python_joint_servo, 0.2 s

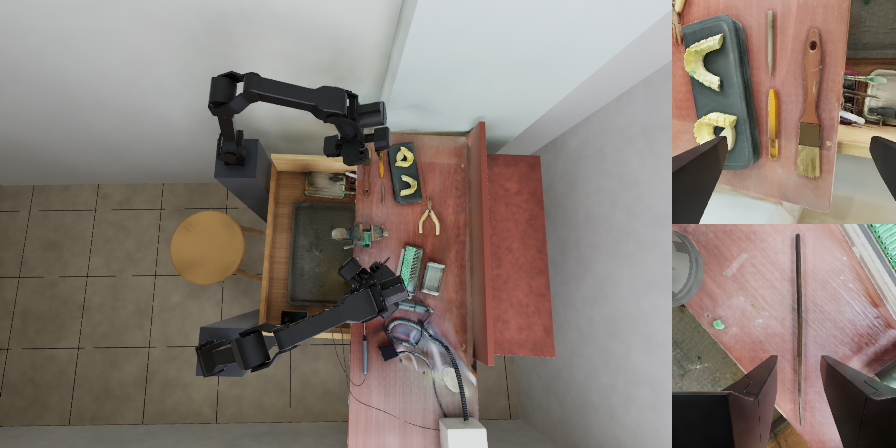R joints 22 129 107 -54 -12 -22, 443 -91 54, 14 28 -95, 72 -69 -10, 26. L joints -1 104 84 -49 10 88, 418 276 124, 35 -17 -92, -94 -1 -35, 85. Camera 346 -103 1041, -1 18 -98, 100 2 0
right.servo_j([0.388, 2.254, 1.869, -0.940, -0.207, -0.379])
right.gripper.move(0.026)
left.servo_j([-0.011, 1.811, 1.466, -0.863, 0.166, 1.541])
left.gripper.move(0.085)

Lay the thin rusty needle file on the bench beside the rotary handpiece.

right.servo_j([0.382, 2.071, 1.752, -1.007, -0.211, -0.385])
right.gripper.move(0.068)
left.gripper.move(0.086)
